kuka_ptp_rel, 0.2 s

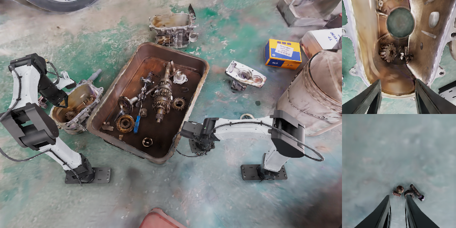R joints 70 101 63 -50 0 59, 107 -109 42, 2 4 -100, 18 -98 -3, 20. L joints 21 99 93 -84 0 57, 291 511 180, 0 0 -100, -58 -81 0, 44. Camera -170 23 928, 47 0 -88, -2 -100 0

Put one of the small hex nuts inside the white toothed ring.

R: PTP_REL {A1 0.12, A2 2.76, A3 -0.06, A4 1.45, A5 0.16, A6 0.13}
R: GRIP(19.4)
L: PTP_REL {A1 0.00, A2 0.06, A3 0.01, A4 0.00, A5 0.00, A6 0.00}
L: GRIP(43.4)
